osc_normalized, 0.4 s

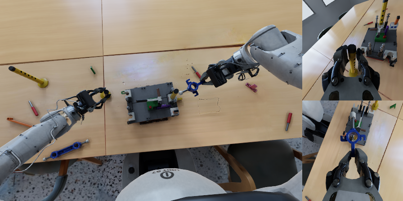R 427 -202 285, -20 66 -73, 93 36 6, 10. L 442 223 206, 55 -81 -20, -82 -48 -31, 24. Camera 238 32 909, 20 -2 -98, -9 -100 0

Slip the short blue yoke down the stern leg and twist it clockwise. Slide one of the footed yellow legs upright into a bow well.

[0.039, 0.286, -0.009, -0.124, 0.024, 0.164, 1.00, 0.007, -0.022, 0.005, -0.154, 0.078, 0.157, 1.00]
